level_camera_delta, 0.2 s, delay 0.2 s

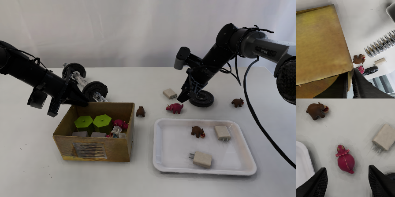R 112 373 526, -45 87 20, 34 -3 94, 54. L -198 362 467, 66 73 17, 6 -27 96, 6. Camera 457, -1 60 80, 100 1 0

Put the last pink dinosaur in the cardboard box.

R492529502498500499501 L500500500500500500495
